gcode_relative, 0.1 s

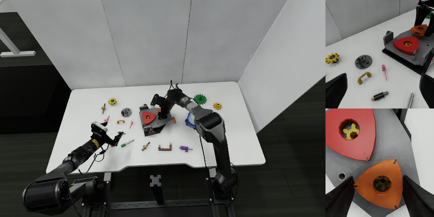R 407 -28 82, 10 33 -94, 95 -31 -1, 61. L 272 223 159, 78 -43 -45, -53 -84 -12, 97. Camera -154 -43 970, 56 1 -83, -2 -100 -2

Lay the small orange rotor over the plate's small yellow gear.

T1 G91 G1 X-1.2 Y0.1 Z-1.7 A0.0 B0.0 C0.0 S20.7
